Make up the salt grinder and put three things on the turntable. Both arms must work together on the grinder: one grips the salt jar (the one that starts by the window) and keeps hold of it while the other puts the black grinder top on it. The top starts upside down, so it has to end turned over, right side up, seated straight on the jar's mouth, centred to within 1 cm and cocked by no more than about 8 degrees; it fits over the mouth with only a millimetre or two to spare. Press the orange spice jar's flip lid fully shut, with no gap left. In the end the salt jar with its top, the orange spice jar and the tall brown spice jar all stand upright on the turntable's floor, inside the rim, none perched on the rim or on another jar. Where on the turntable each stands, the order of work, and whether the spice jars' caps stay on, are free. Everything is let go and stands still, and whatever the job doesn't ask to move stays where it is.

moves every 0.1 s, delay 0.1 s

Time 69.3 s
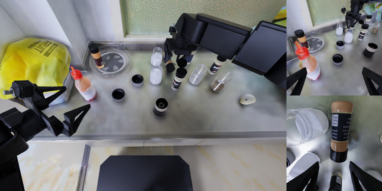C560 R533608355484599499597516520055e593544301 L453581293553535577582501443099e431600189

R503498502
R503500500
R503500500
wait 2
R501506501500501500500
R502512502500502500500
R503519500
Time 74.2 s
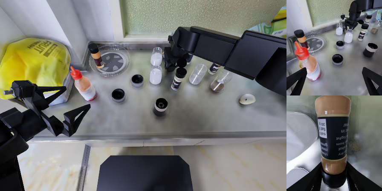C560 R534620356486599501598514517040e589548301 L453581293553535577582501443099e431600189

R500503498500500500487
R500503498
R500503497
R500503497
R500503497
R500503497
R500503497
R500503497
R500503497
R500503497
R501503498
R501503498
R500503498
R500503497
R500502497
R500495498
R501488500
R500478502
R501469506
R502455510
R504441514504500501490
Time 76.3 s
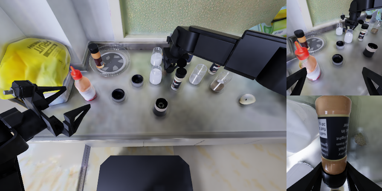C560 R532616353486599496597514517040e590545302 L453581293553535577582501443099e431600189

R505436515505500501490e512455506
R505439512504500501490e510454506
R507450512504499498490
R506460509504500499490
R505475506
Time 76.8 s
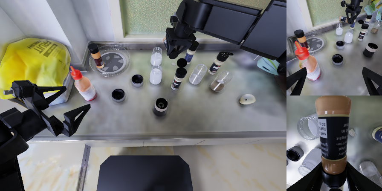C560 R532597356485599498597515518040e592533304 L453581293553535577582501443099e431600189

R505482505e505483500
R506485507
R508483509503501499490
R507483509503501500490
R507483509503501500490
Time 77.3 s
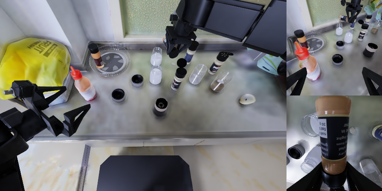C560 R532595355486599498597515518040e592530304 L453581293553535577582501443099e431600189

R505487507
R502493503
R500497501
R500498500
R500498500
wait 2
R492499493501495500490
R483499486501490499490
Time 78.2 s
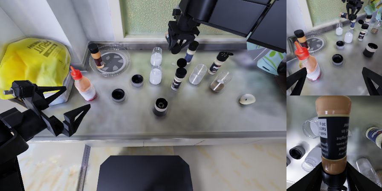C560 R533592357486599500597514519040e593528304 L453581293553535577582501443099e431600189

R469499474502482499490
R459500466503477498490e485488508
R451500460502474498490e479485510
R447498458502472497490
R447502457503472498490
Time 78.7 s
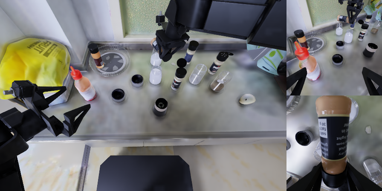C560 R518591343488599499586510551040e589524306 L453581293553535577582501443099e431600189

R453507454503472498490
R459511451502473498490
R462513450502474498490e469495509
R464517447502474498490e467496509
R468518445502474497490
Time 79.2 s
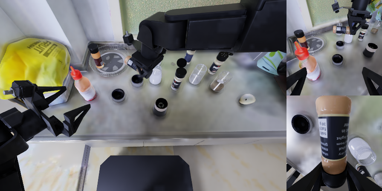C560 R500596321492600500557505582040e577524310 L453581293553535577582501443099e431600189

R469519445502475498490
R470521443501475498490
R473525450500479498490
R478531456499483498490
R485536470499491499490
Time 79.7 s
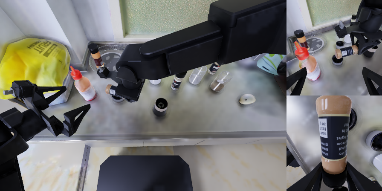C560 R489605302494600503525498597040e563526312 L453581293553535577582501443099e431600189

R489538479498496500490
R492533486
R494528493
R494520495
R494517495
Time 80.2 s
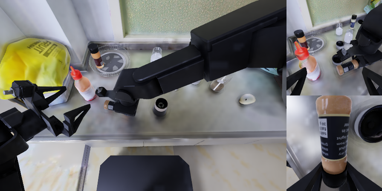C560 R487617298494600502522499597040e558534311 L453581293553535577582501443099e431600189

R495512494
R494508494
R494505493
R494505493
R494505493
R494505493
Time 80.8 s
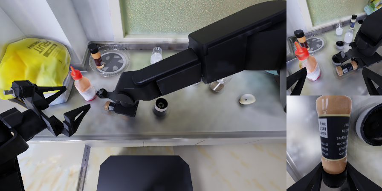C560 R487619298494600502522499597040e557536311 L453581293553535577582501443099e431600189

R496504495
R499502498
hold
hold
hold
R500500499500500499516
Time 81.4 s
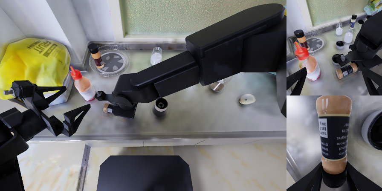C560 R486620296494600501522500598040e556537311 L453581293553535577582501443099e431600189

R500500499500500499516
R500500499500500500514
hold
hold
hold
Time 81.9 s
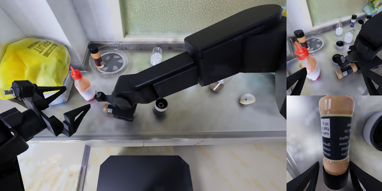C560 R485620296494600501521500598054e557538311 L453581293553535577582501443099e431600189

hold
R500499501501500504500
R499498501502500507500
R502499499502500512500
R503499498502500517500
R506499497502501518500e541519491
R503497497502501519500e540520489
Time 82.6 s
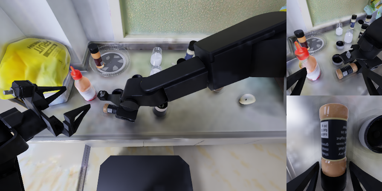C560 R484621297472596509521497598054e565541309 L453581293553535577582501443099e431600189

R501496496501500518500
R502496499502500516500
R501495501502501512500
R502497500501501509500
R500496499501500505500
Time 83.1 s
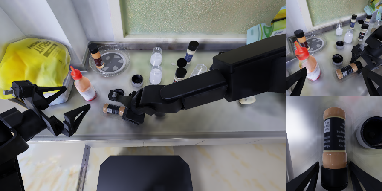C560 R483621296448585511520499598054e576548305 L453581293553535577582501443099e431600189

R503497500
R501496501
R501496501
R501496502
R501496501
R501497502
R501498501
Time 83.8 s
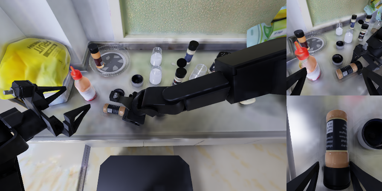C560 R484620296447584511520500598054e578548305 L453581293553535577582501443099e431600189

R501498501
hold
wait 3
R500499501500500501472
R500499501500500501472
R500500501500501500483
